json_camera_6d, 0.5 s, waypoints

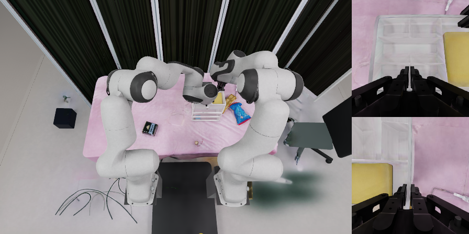R 289 -192 1318, -16 45 88, 2 -89 46, 7. L 177 -99 1266, 2 9 100, 100 1 -2, 3. Camera 1323, -2 -45 -89
{"right": {"position": [0.289, -0.192, 1.318], "rotation": [-0.988, -0.087, -0.131, 0.017, -0.889, 0.458], "gripper": 0.007}, "left": {"position": [0.177, -0.099, 1.266], "rotation": [0.007, -0.996, 0.090, 1.000, 0.005, -0.022], "gripper": 0.003}}

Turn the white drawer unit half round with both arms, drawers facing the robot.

{"right": {"position": [0.238, -0.167, 1.298], "rotation": [-0.829, -0.529, 0.184, 0.557, -0.744, 0.370], "gripper": 0.000}, "left": {"position": [0.087, -0.142, 1.282], "rotation": [0.504, -0.864, 0.012, 0.833, 0.483, -0.269], "gripper": 0.000}}
